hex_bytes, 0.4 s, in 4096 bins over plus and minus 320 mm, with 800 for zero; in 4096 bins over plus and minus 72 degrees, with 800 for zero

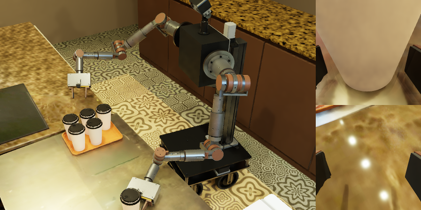R -499 1244 1918, 4 71 -70, -100 -1 -6, 72. L -108 1313 1081, -38 19 -91, -92 2 39, 72. Base. Camera 1338, 0 56 83, 100 0 0

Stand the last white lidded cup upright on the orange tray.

8008008008008008000018047F58758157F47EE0318008007FD
